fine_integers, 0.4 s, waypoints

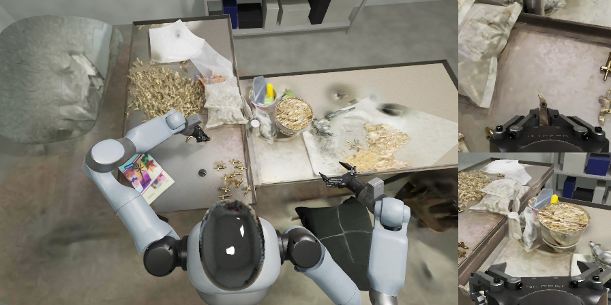R 305 -441 260, 75 33 -58, 41 -91 1, 103. L 558 99 80, 11 -41 -90, -97 -25 0, 13. Camera 17 -1 1219, 37 -1 -93, -5 -100 -1
30454,-44083,25987,-25791,-5561,-13346,10320,55756,9948,7973,22417,-17282,5018,1262

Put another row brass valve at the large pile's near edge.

30454,-44083,25987,-25791,-5561,-13346,10320,61265,20729,7226,25855,-12984,5783,0
